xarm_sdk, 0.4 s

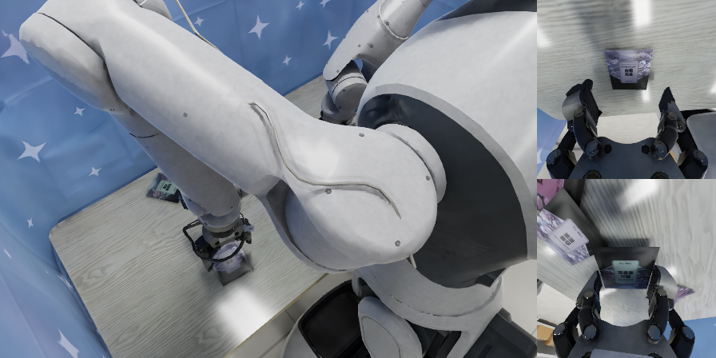R 299 -94 44, 0 6 -100, 89 -45 -3, 75. L 240 263 61, 1 1 -100, -15 -99 -1, 92. Camera -101 425 833, 45 -37 -81, -63 -78 0
right.set_servo_cartesian([298.8, -93.6, 44.2, -178.5, -3.4, 63.2])
right.set_gripper_position(526)
left.set_servo_cartesian([239.6, 263.0, 60.9, -179.6, -0.3, -8.8])
left.set_gripper_position(650)

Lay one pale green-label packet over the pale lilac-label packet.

right.set_servo_cartesian([291.6, -89.3, 20.5, -178.0, -3.5, 60.1])
right.set_gripper_position(420)
left.set_servo_cartesian([239.7, 263.0, 61.0, -179.6, -0.3, -8.9])
left.set_gripper_position(649)
